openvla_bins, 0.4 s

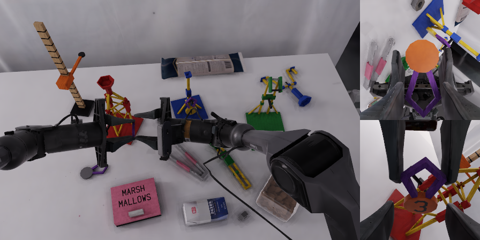R -105 17 732, -93 -6 35, 1 -99 -17, 51. L -128 23 694, 78 -10 61, 2 -98 -18, 34. Camera 707, -4 -57 -82

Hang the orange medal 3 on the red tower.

124 128 130 128 128 128 126 128 128 128 128 128 128 70
